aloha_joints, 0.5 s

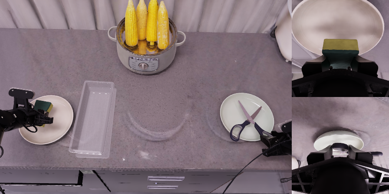R joints -48 87 -53 48 59 -95, 300 -427 81, 60 26 -76, -37 93 3, 39. L joints 18 92 -62 -25 39 44, 385 361 71, 53 -11 -84, 18 98 -2, 39. Camera 16 -8 856, 49 -1 -87, 0 -100 1
[0.312, 1.605, -1.077, -0.445, 0.682, 0.764, 0.46, -0.833, 1.521, -0.926, 0.834, 1.022, -1.655, 0.45]

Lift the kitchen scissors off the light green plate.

[0.312, 1.605, -1.086, -0.440, 0.684, 0.756, 0.38, -0.826, 1.507, -0.932, 0.836, 1.023, -1.646, 0.00]
